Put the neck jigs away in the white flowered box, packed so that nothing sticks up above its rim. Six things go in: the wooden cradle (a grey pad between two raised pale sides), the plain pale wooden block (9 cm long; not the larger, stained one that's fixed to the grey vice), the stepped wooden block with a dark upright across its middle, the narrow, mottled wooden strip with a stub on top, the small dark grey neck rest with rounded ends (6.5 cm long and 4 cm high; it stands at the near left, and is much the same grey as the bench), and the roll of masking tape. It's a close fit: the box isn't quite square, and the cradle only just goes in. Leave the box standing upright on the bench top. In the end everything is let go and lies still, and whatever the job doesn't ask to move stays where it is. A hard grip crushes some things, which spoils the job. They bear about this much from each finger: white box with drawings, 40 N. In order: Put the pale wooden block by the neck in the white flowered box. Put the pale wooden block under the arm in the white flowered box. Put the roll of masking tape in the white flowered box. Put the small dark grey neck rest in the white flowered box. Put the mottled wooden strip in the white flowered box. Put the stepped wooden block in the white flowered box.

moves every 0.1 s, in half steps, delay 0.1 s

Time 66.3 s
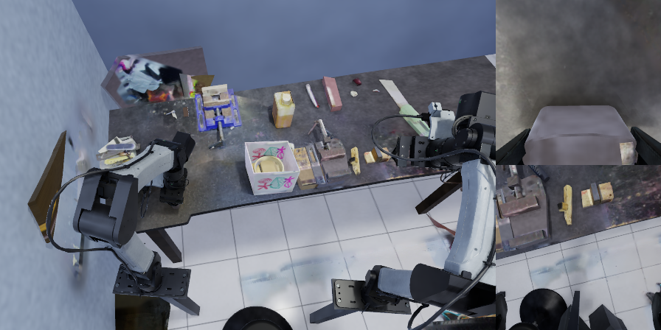C559 R599654351502588548600503492098 L439722358483598500504501600064

L500500498500500500460
L500500498500500500460
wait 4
L500464498500506498490
L500428498500512498490
L503388508503528492490
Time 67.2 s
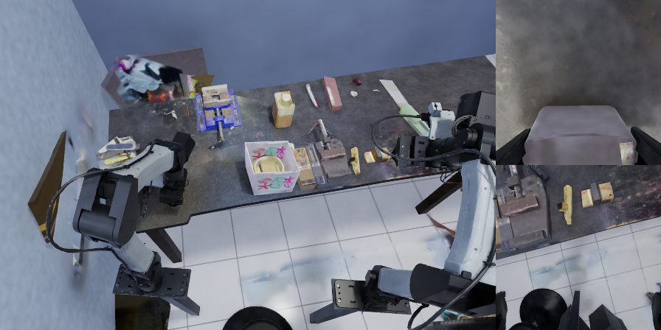C559 R599654351502588548600503492098 L438721356482598497505504600064

L511358533515540485490
L527362537516548483490
L542376530514554483490
L569402532511556485490
L590416532511558485490
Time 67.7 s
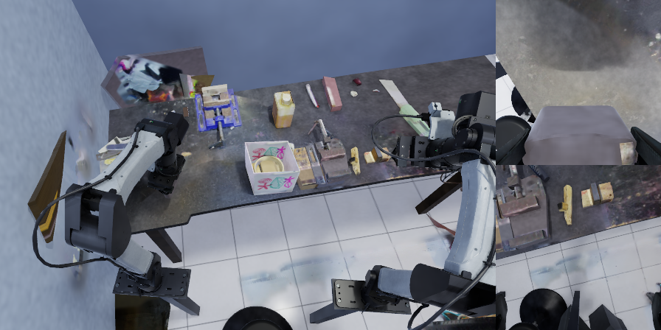C559 R599654351502588548600503492098 L440699358485599502529503596064

L600432531509554485490
L598448527505548488490
L584460522503540490490
L584460522505538490490
L586456522507540491490
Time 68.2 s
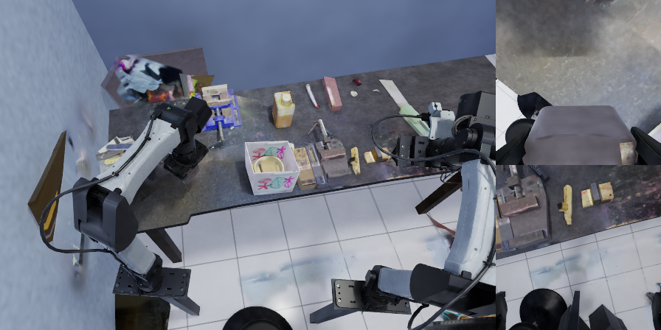C559 R599654351502588548600503492098 L456689363492599510558497582064

L583458519505536490490
L585460518505538490490
L587462520507540493490
L583464517507536493490
L585468516507538493490
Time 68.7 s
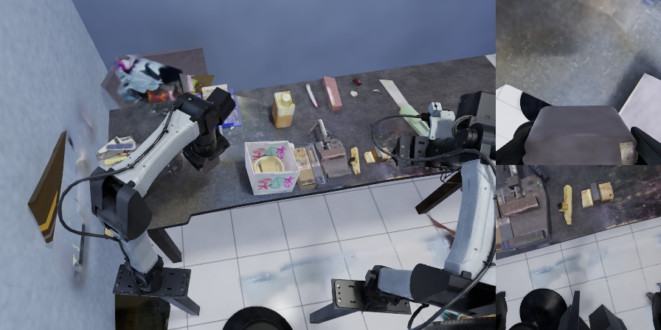C559 R599654351502588548600503492098 L473684368497599515577493563064

L587468518507540493490
L581472515507536493490
L583476515507538495490
L589480516507540495490
L583482513507538495490
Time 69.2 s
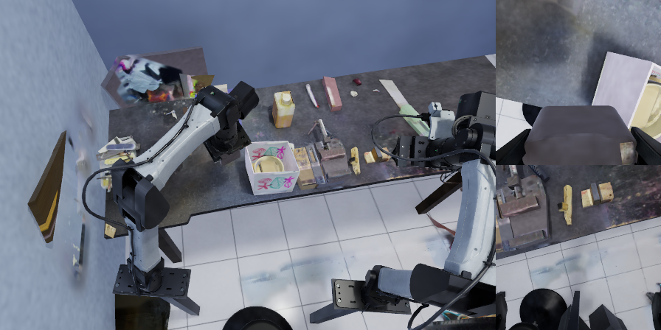C559 R599654351502588548600503492098 L486681372501598519588490546064

L583488511506538497490
L583488513508538497490
L583490513508536497490
L556490505506528497490
L546490504506522497490
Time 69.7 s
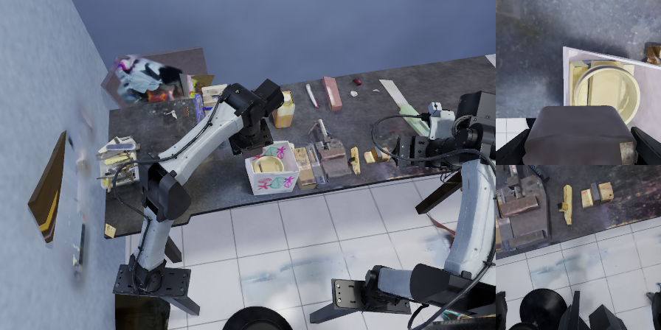C559 R599654351502588548600503492098 L502682376506597522596488525064

L544484506506520497490
L548486506506520497490
L542492504504518498490
L534492501504516498490
L532488501504514496490
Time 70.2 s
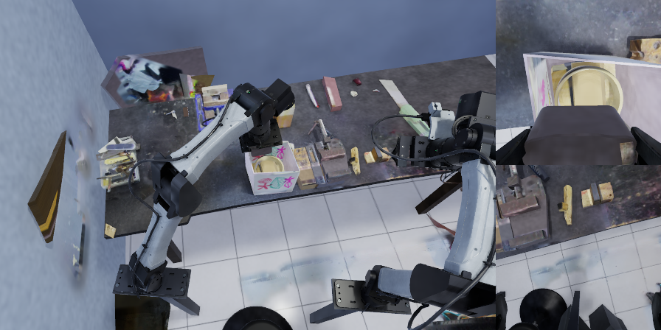C559 R599654351502588548600503492098 L508682378508597524598488513064

L530488501504514496490
L530488501504512496490
L530490499504512498490
L526490498504510498490
L520490496504508496490
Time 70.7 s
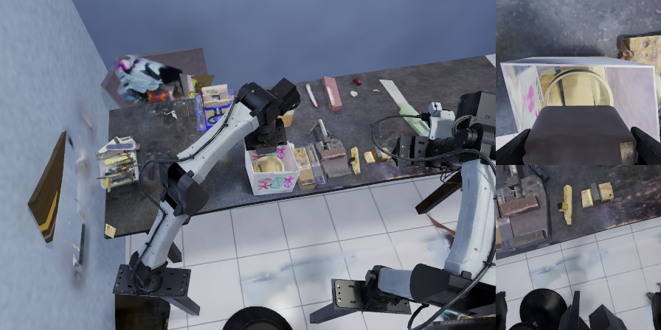C559 R599654351502588548600503492098 L512682379510597524599488508064

L512488497504506496490
L508488495
L508488495
L508486495
L508488495
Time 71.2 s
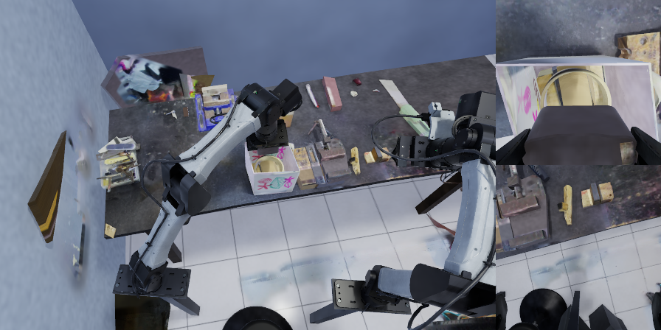C559 R599654351502588548600503492098 L513683379510597524599488506064

L506488497
L504488500
L502488502
L502488502
L502488502
